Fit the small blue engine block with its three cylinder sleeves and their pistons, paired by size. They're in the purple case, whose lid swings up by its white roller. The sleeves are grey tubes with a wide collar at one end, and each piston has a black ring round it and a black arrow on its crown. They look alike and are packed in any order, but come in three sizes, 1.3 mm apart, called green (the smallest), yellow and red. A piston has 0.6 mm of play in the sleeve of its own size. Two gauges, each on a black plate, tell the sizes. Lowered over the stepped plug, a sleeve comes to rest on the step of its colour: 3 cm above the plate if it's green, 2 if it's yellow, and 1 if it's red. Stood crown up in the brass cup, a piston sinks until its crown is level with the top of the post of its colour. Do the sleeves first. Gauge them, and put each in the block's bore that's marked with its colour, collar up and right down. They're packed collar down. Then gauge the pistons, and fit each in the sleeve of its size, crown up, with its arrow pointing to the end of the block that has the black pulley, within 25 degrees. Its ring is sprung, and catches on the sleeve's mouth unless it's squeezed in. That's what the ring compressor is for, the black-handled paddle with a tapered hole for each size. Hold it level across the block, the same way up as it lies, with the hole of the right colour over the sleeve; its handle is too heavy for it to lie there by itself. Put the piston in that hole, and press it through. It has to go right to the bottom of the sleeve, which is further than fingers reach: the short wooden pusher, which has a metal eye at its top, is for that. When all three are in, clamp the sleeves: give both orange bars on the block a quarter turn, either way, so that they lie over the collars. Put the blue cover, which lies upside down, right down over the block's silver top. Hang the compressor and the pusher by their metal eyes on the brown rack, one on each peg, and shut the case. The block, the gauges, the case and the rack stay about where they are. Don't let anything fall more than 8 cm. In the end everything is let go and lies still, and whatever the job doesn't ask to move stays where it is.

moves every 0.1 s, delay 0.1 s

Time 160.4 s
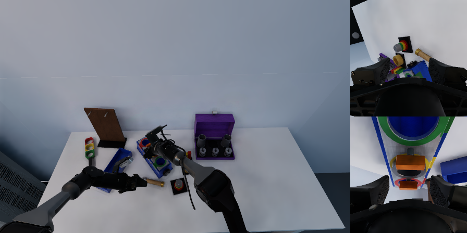C549 R472703375461575554422504438061 L466696315572569510430572506073

R566483517497515499500
R583495519495519498500
R587502518493520498500
R587505517493520498500
R586506517494520498500
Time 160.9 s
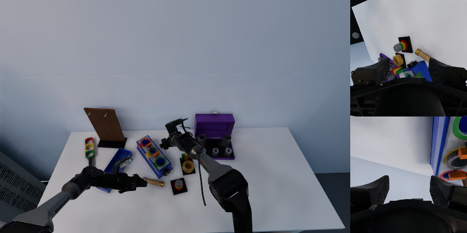C549 R500697384474577559410503456061 L466696315572569510430572506073

R585508516494520499500
R585509516495521499500
R578513515494519499500
R570517514494517500500
R546530512494512500500
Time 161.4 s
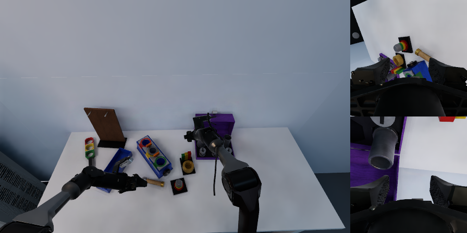C549 R537700393493580559401502486061 L466696315572569510430572506073

R526539510495507500500
R509537508496503500500
R503530508
R502517506
R502508504
